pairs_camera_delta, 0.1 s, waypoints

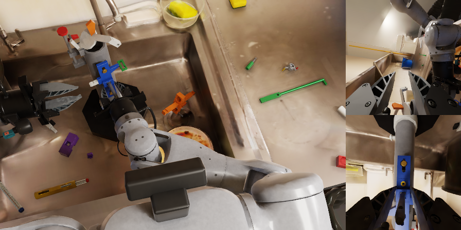R -176 -80 1007, -44 -66 60, -89 42 -19, 30. L -214 -53 785, 96 -24 11, 6 59 81, 29. Camera 1115, 0 -44 -90

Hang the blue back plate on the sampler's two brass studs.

R: position x=-2 y=-5 z=+2 rotation rx=-0.1 ry=-0.2 rz=+0.1 grip=-30 | L: position x=+0 y=+0 z=+0 rotation rx=+0.1 ry=+0.1 rz=+0.1 grip=+1
